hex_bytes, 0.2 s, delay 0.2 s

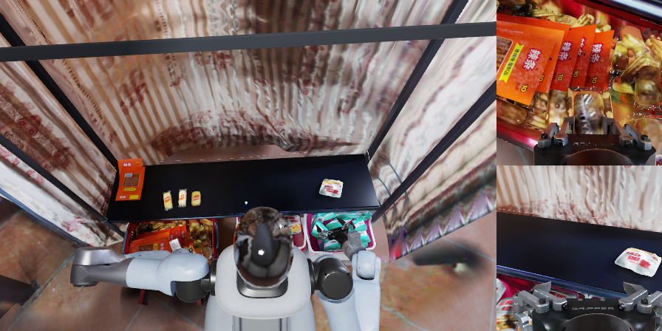R 331 1240 449, -27 58 77, 95 2 31, 103. L -356 1473 353, -15 94 30, 90 1 43, 39. Camera 1424, -2 86 52, 100 2 0

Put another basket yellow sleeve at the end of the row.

8008008008008008000009B38C567C7CB7F98BCB02
